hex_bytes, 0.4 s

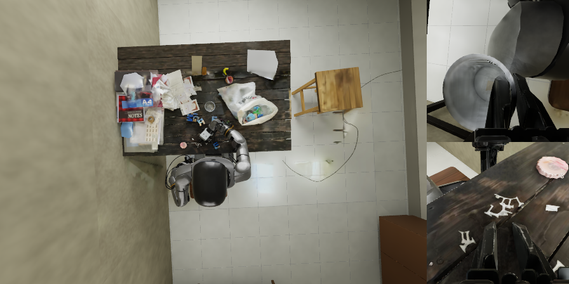R -84 840 2, -56 54 -63, -75 0 66, 17. L -166 913 -136, 43 82 38, 19 33 -92, 7. Camera 849, 0 100 0, 100 0 0

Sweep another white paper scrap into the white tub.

87D8018B58068007F1CAC800800800800800800FFF
